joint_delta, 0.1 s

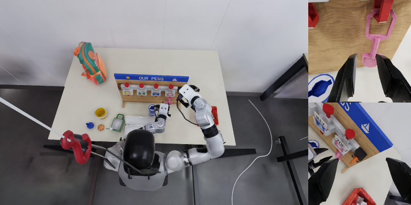R joints -130 -94 79 -5 67 57 37, 343 -191 326, 76 34 -56, 62 -66 43, 72. L joints -57 -7 -45 9 -44 31 64, 369 -104 130, 95 -18 -27, -19 -98 0, 27. Camera -107 -45 1069, 46 1 -89, 4 -100 1

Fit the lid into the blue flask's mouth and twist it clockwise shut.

R556402528483503362591501 L543554517334456585570500
